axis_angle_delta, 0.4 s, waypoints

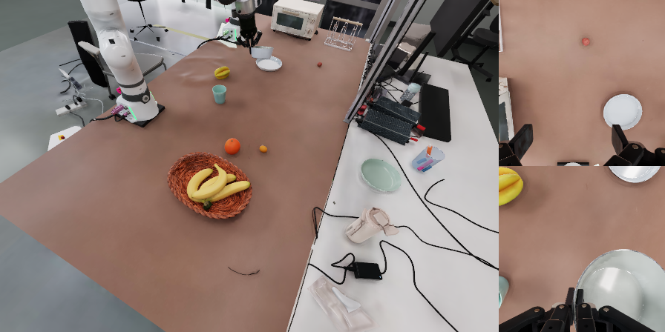R 384 -67 248, 17 12 -98, 78 59 20, 6. L 550 509 493, -5 -2 -100, 4 -100 1, 89. Camera 837 -1081 768, -21 54 -81, 90 44 6

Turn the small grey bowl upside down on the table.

right position: -1.8 2.3 2.3; rotation: 0.00 0.01 1.00 9.9; gripper: 0.0
